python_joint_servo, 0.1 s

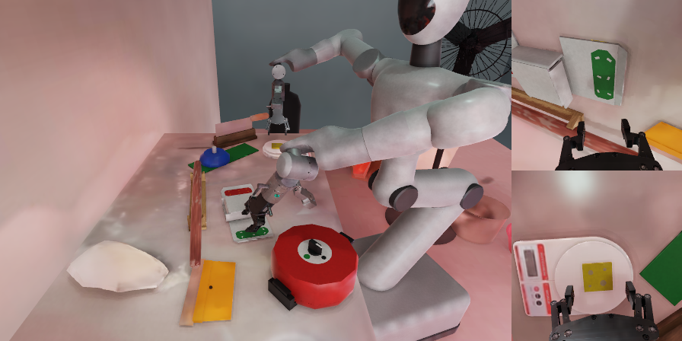R joints 42 103 -61 -104 29 16 65, 291 -440 104, 8 25 -97, 94 -35 -1, 70. L joints -99 25 127 -69 25 -30 -15, 582 88 82, 35 -40 -85, 7 91 -41, 49. Camera 762 745 646, -25 -82 -51, -95 30 -1
right.servo_j([0.737, 1.801, -1.058, -1.812, 0.510, 0.274, 1.139])
right.gripper.move(0.070)
left.servo_j([-1.729, 0.431, 2.213, -1.199, 0.435, -0.521, -0.258])
left.gripper.move(0.049)

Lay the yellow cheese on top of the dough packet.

right.servo_j([0.715, 1.776, -1.095, -1.802, 0.504, 0.259, 1.082])
left.gripper.move(0.048)
